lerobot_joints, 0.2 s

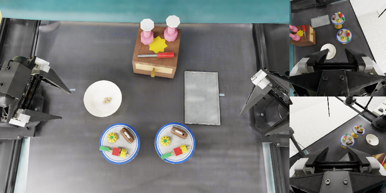R joints -24 -48 45 51 74 -81, -71 -249 281, -57 57 -59, 66 75 8, 61. L joints -3 -49 43 -8 52 14, -35 212 258, -13 -69 -72, -97 24 -4, 60. Camera -173 1 787, 29 1 -96, 3 -100 -1
{"right_j1.pos": -23.6, "right_j2.pos": -47.9, "right_j3.pos": 45.5, "right_j4.pos": 51.0, "right_j5.pos": 74.5, "right_j6.pos": -80.8, "right_grip.pos": 99, "left_j1.pos": -3.1, "left_j2.pos": -48.7, "left_j3.pos": 43.3, "left_j4.pos": -7.7, "left_j5.pos": 51.5, "left_j6.pos": 14.2, "left_grip.pos": 97}

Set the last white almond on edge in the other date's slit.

{"right_j1.pos": -23.3, "right_j2.pos": -47.4, "right_j3.pos": 45.6, "right_j4.pos": 50.8, "right_j5.pos": 74.3, "right_j6.pos": -80.5, "right_grip.pos": 99, "left_j1.pos": -3.1, "left_j2.pos": -48.2, "left_j3.pos": 43.9, "left_j4.pos": -7.4, "left_j5.pos": 51.2, "left_j6.pos": 13.8, "left_grip.pos": 99}
